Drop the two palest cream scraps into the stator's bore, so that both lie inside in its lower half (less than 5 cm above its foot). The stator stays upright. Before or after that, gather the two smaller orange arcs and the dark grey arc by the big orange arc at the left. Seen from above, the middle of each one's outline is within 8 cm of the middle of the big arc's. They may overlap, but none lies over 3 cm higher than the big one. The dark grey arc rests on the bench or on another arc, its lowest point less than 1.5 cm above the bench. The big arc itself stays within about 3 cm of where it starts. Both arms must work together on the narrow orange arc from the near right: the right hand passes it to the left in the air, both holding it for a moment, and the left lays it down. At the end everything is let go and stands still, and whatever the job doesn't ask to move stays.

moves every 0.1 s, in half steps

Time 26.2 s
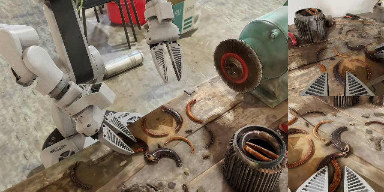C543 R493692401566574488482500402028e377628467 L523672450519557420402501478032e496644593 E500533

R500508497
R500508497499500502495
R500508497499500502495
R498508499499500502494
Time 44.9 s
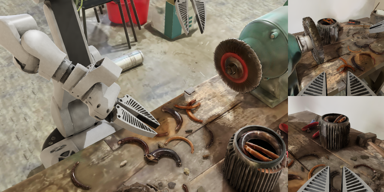C543 R509669396581553475473496404023e381633473 L541651483512555418401501486039e516616631 E500533

R565590530495530486500e545562602
R564580541495532486500e547556613
R557566551498534486500e550546618
R549546555498534486500e550532618
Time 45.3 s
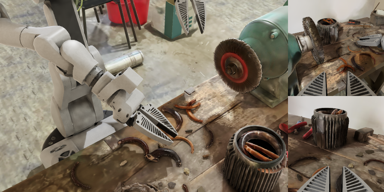C543 R520683403577544454451495413023e390643495 L541651483512555418401501486039e516616631 E500533

R538530557499534487500e547520613
R525516555501532488500e541510601
R516506546501526488500e534502586
R510502537501520491500e526498566
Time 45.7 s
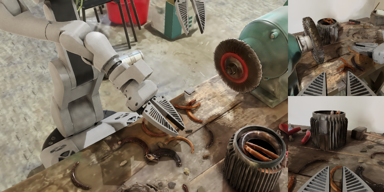C543 R525686412569537438433499425023e397646513 L541651483512555418401501486039e516616631 E500533

R504502525501512496500e516498539
R502502511e505498516
R499504504
hold
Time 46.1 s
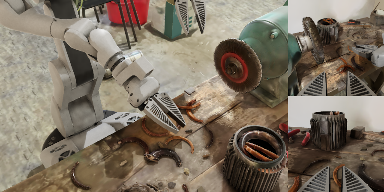C543 R525686414567537436431501428023e399645517 L541651483512555418401501486039e516616631 E500533

hold
hold
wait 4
R507506493
R517512487502496501500
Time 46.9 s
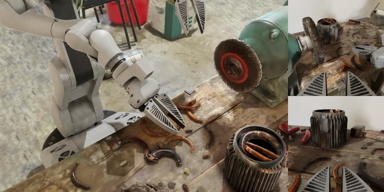C543 R526687414567537436431500428023e400645517 L541651483512555418401501486039e516616631 E500533

R522508484
R518510481500496500500
R517516483500494500500
R516516485
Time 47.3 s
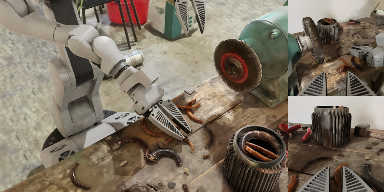C543 R529691411569538438434499425023e402645513 L541651483512555418401501486039e516616631 E500533

R509510487
R506506495
R506502499
R504504501
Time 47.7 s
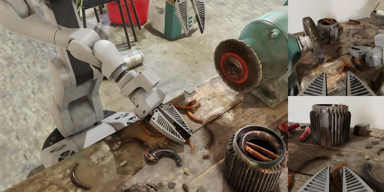C543 R530692410569537438434499425023e403645512 L541651483512555418401501486039e516616631 E500533

R504504501
R503506502
R503506502
R503508502
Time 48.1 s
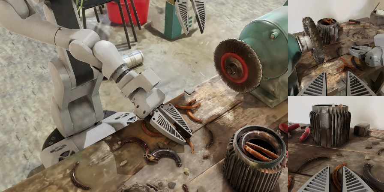C543 R530692410569537438433499425023e403645512 L541651483512555418401501486039e516616631 E500533

R502510504
R502512504
R500510503502498501477
R500510503502498501477
